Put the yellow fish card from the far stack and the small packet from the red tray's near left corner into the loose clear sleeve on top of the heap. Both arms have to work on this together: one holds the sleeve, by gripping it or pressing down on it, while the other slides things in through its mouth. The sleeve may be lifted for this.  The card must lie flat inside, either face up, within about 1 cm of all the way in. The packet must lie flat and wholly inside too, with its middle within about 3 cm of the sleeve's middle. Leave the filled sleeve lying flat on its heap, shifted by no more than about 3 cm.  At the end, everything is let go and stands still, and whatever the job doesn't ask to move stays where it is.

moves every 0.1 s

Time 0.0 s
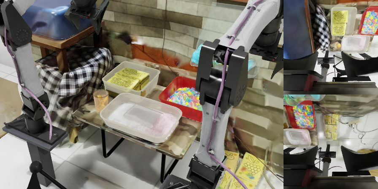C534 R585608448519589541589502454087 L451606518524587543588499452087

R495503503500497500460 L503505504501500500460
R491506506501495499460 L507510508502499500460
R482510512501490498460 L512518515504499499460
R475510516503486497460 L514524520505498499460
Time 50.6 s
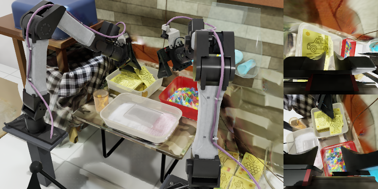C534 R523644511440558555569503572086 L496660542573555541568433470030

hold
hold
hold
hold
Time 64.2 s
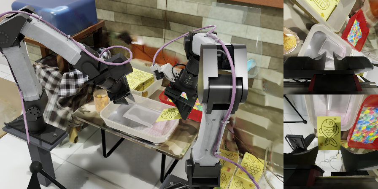C534 R537651456473596512541500591082 L489663486541567562585448500026

L497504501
L498503500
L498502500
hold
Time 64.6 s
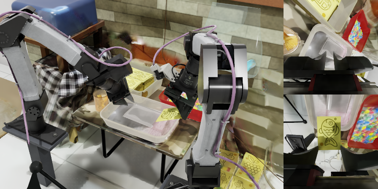C534 R537651456473596512541500591082 L489664487540567562586449500026

hold
hold
hold
L500502500499500500474
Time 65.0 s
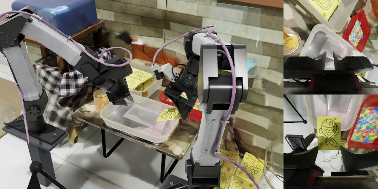C534 R537651456473596512541500591082 L489664487540567562586449500018

L500504500499500500474
L500508500499500500490
L499512500
L498515500
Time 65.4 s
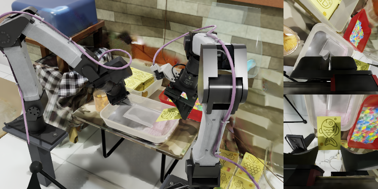C534 R537651456473596512541500591082 L489666487540567562585448500000

L497515500
L498513500
L499511499
R498502501 L500509499
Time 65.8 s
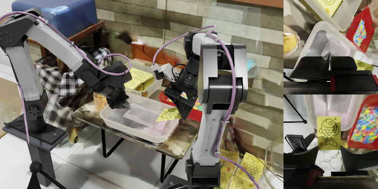C534 R537651456473596512541500591082 L488670487540567562586448500000

R497504501 L499509499
R495507501 L499508500
R493510503500502500490 L499507499
R493511504 L499504500
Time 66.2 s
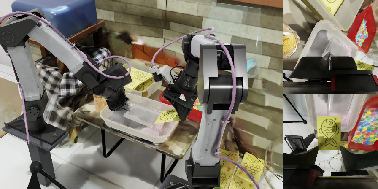C534 R535653456473596512540500592082 L488672487540567562586448500000

R494512503499504500490 L499503500
R496511503499504499490 L497502501
R498511503499503499490 L495502503
R499510503498503499490 L493502504
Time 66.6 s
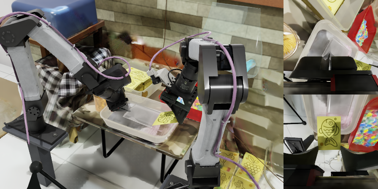C534 R534656456473595513541499591082 L488672487541567562585448500000

R500509503498502500490 L491501505
R500508503 L490501506
R499507502 L490501506
R499506502 L492501504
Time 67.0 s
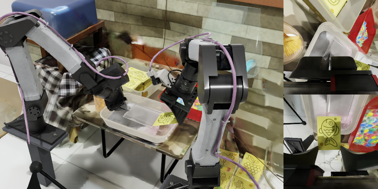C534 R534656456473596513541499591082 L486672488540567562585447501000

R500506502 L493501503
R499506502 L496500501
R500505501 L498500500
R500503501
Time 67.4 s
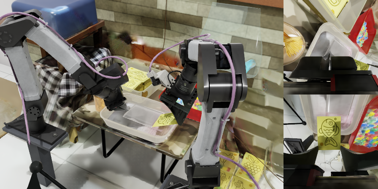C534 R534658457473596511542501591082 L486673488540567562585447501000

hold
hold
hold
hold
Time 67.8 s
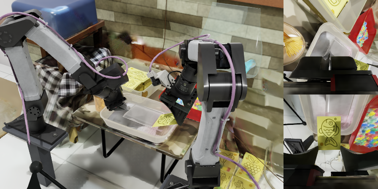C534 R534658457473596511542501591082 L486673488540567562585448501000

hold
hold
hold
hold
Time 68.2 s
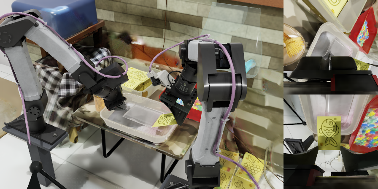C534 R534658457473596511542501591082 L486673488541568561586448500000

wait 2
L501500501
L501501501
L500502501
L498502502
L496502503
L493502504
R502501502500499500490 L491503505
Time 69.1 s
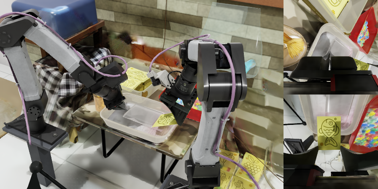C534 R534658457473596511542501591082 L485672488541568561586448501000

R504501503500498500490 L491503505
R504502505501496500490 L493503504
R505501506501495500490 L496501503
R506499507502496500490 L501499500
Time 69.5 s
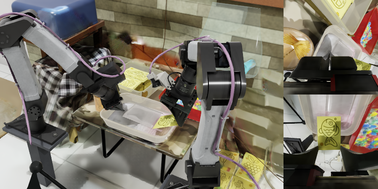C534 R534660457473596509540502592082 L482674489539569561587451500000

R505498507502496500490 L505497499
R503496506502497500490 L505497499
R502496506502498500490 L505497499
R502495506503498501490 L505497499501500497500
